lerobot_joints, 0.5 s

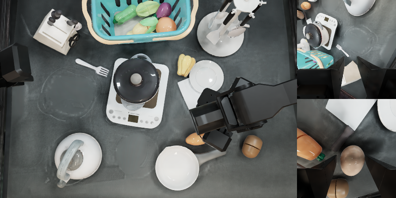R joints 12 100 60 -55 -6 49, -89 -206 20, -8 -12 -99, 83 -56 0, 58. L joints 5 50 57 -72 0 83, 11 270 183, 2 -42 -91, -17 89 -42, 25. Camera -110 9 706, 12 -1 -99, -6 -100 0
{"right_j1.pos": 12.2, "right_j2.pos": 100.2, "right_j3.pos": 59.9, "right_j4.pos": -55.2, "right_j5.pos": -6.3, "right_j6.pos": 48.6, "right_grip.pos": 68, "left_j1.pos": 5.1, "left_j2.pos": 50.4, "left_j3.pos": 56.9, "left_j4.pos": -71.6, "left_j5.pos": -0.3, "left_j6.pos": 82.7, "left_grip.pos": 29}

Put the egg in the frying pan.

{"right_j1.pos": 12.2, "right_j2.pos": 100.2, "right_j3.pos": 59.8, "right_j4.pos": -55.2, "right_j5.pos": -6.3, "right_j6.pos": 48.6, "right_grip.pos": 48, "left_j1.pos": 5.1, "left_j2.pos": 50.4, "left_j3.pos": 56.9, "left_j4.pos": -71.6, "left_j5.pos": -0.3, "left_j6.pos": 82.7, "left_grip.pos": 29}
